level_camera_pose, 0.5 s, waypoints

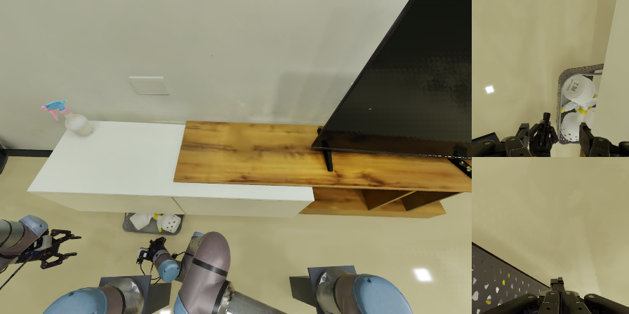R -435 1137 142, -59 67 45, -61 0 -79, 0. L -665 903 101, 52 82 22, 9 -31 95, 60. Camera 1177, 2 85 53, 100 -2 0
R391784286441567545439500421000 L334726275552582522509469595060

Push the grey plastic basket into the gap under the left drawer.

R391784285441567545439500421000 L331723273552582522509470595060
